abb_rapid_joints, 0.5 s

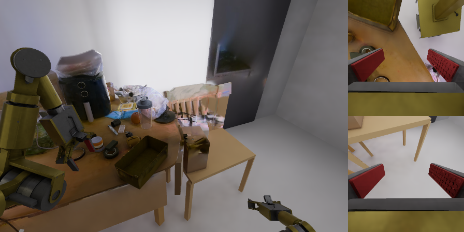R joints -102 91 -104 100 -21 -45 -159, 553 -434 -235, 72 -4 -69, -2 -100 4, 83. L joints -149 -97 105 -92 -35 145 58, 475 320 139, -3 -17 -99, -98 18 0, 83. Torso joints 54. Base. Head 0 32. Camera 53 0 587, 85 0 -52, 0 -100 0
T_ROB_R: MoveAbsJ [-101.9,90.6,-104.3,99.9,-20.7,-44.9,-158.7], vmax, fine, tool0;
T_ROB_R: g_MoveTo 83.0;
T_ROB_L: MoveAbsJ [-149.1,-96.5,104.5,-91.8,-34.7,145.3,57.6], vmax, fine, tool0;
T_ROB_L: g_MoveTo 83.0;
Set_torso [54.1];
Set_base [0.0,0.0,0.0];
Set_head [0.0,31.8];

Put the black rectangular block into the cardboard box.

Set_base [21.6,10.3,-2.5];
